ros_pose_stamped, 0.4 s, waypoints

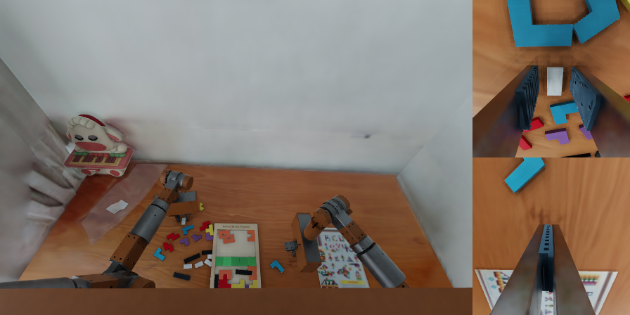R 325 -212 57, 1 3 -100, 100 0 1, 0. L 481 223 19, 0 1 -100, 12 -99 -1, 28. Base. Camera 58 -1 885, 66 0 -75, 0 -100 0
right_pose: {position: {x: 0.3254, y: -0.2120, z: 0.0569}, orientation: {x: -0.707, y: -0.707, z: -0.016, w: 0.009}}
right_gripper: {position: 0.0000}
left_pose: {position: {x: 0.4811, y: 0.2228, z: 0.0194}, orientation: {x: -0.998, y: -0.058, z: 0.002, w: 0.003}}
left_gripper: {position: 0.0282}
base: {forward: 0.0000, left: 0.0000, turn_left: 0.000}

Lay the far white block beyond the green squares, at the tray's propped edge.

right_pose: {position: {x: 0.3254, y: -0.2119, z: 0.0567}, orientation: {x: -0.707, y: -0.707, z: -0.015, w: 0.009}}
left_pose: {position: {x: 0.4834, y: 0.2226, z: 0.0120}, orientation: {x: -0.998, y: -0.056, z: 0.002, w: 0.003}}
left_gripper: {position: 0.0266}
